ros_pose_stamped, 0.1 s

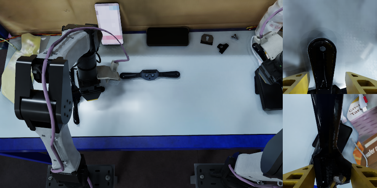R 290 -357 132, 18 -16 -97, 45 -87 22, 41. L 279 210 20, -31 11 -94, -92 -29 27, 43. Camera -17 8 838, 33 3 -94, -1 -100 -4
right_pose: {position: {x: 0.2901, y: -0.3574, z: 0.1325}, orientation: {x: 0.963, y: 0.240, z: 0.071, w: 0.098}}
right_gripper: {position: 0.0410}
left_pose: {position: {x: 0.2786, y: 0.2097, z: 0.0202}, orientation: {x: 0.787, y: -0.594, z: -0.161, w: 0.050}}
left_gripper: {position: 0.0430}

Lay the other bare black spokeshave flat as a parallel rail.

right_pose: {position: {x: 0.2901, y: -0.3575, z: 0.1324}, orientation: {x: 0.963, y: 0.239, z: 0.071, w: 0.098}}
right_gripper: {position: 0.0000}
left_pose: {position: {x: 0.2799, y: 0.2104, z: 0.0194}, orientation: {x: 0.786, y: -0.596, z: -0.159, w: 0.048}}
left_gripper: {position: 0.0436}
